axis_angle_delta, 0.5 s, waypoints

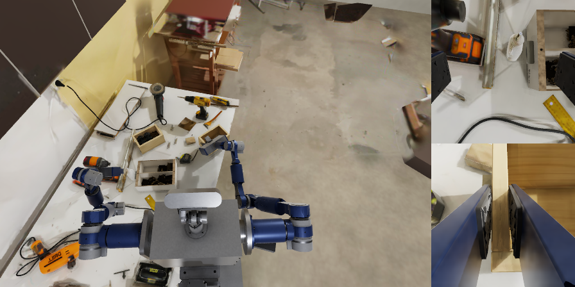R 601 -24 102, 52 38 -76, 59 -81 0, 11. L 370 457 220, 45 -4 -89, 1 -100 5, 86. Camera -175 -45 1332, 54 -3 -84, -4 -100 1

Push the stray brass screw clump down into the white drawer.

right position: -0.2 0.3 -2.1; rotation: -0.10 0.59 0.80 0.5; gripper: 0.0
left position: 0.0 0.0 0.0
